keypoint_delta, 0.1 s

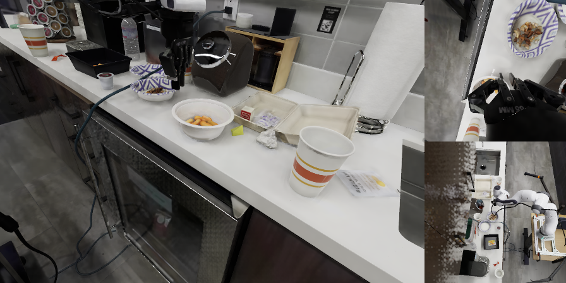R -71 209 549, 2 100 1, 33 -2 95, 25. Camera 304, 6 58 82, 100 -10 0

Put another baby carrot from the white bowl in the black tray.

R535503478495500504496501494
